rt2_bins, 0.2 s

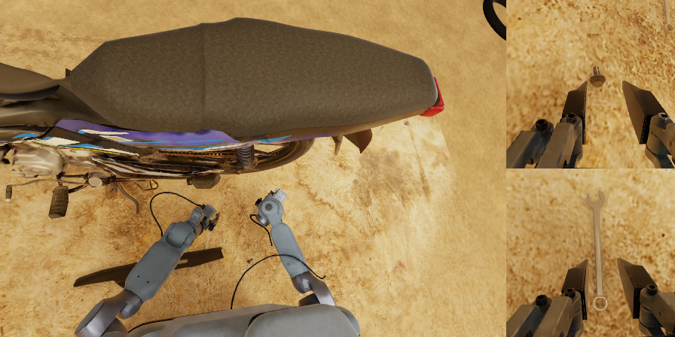R 455 -355 59, 25 -27 -93, -73 -69 0, 27. L 422 -128 64, 35 -61 -71, -64 -71 29, 31. Camera 156 205 1407, 32 -35 -88, -12 -94 33

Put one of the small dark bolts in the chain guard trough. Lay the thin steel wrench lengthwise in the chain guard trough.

0 129 128 123 128 128 128 189 129 125 123 128 128 128 180
